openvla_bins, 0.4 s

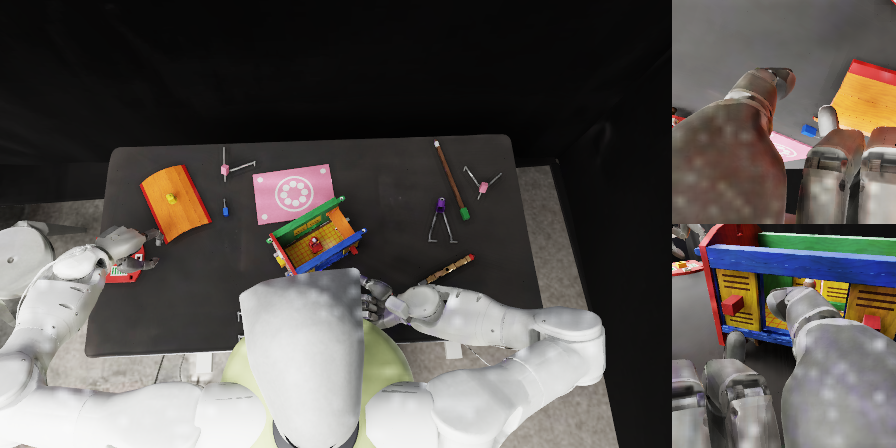R 13 147 1129, -86 -50 -12, 48 -71 -51, 31, tips -42 -72 200, -38 -110 198, -20 -74 103, 1 -77 96, 20 -84 87. L -467 71 1191, 27 25 93, 6 -97 24, 31, tips -46 73 199, -43 112 199, -20 74 102, 0 76 96, 18 82 86. Camera 1217, 1 -33 -94

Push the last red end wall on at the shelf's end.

132 127 128 139 135 121 90 128 128 128 128 128 128 128 128 128 128 128 128 128 128 128 109 129 128 124 119 126 90 128 128 128 128 128 128 128 128 128 128 128 128 128 128 128
